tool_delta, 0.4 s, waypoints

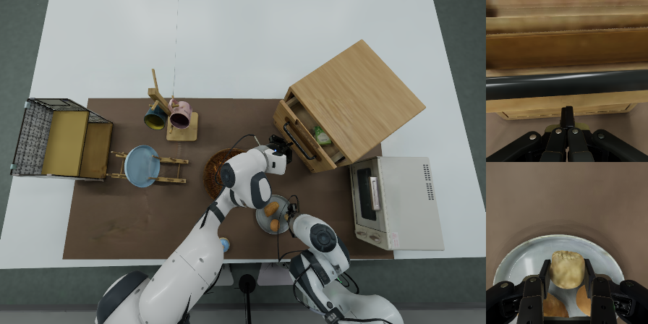R 219 816 -126, 0 100 0, 2 0 -100, 38. L 196 673 184, 70 58 43, 52 0 -85, 0. Camera 868, 1 99 16, 100 -1 0

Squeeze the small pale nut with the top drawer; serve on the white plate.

R494502529499500502462 L501500501500500500499
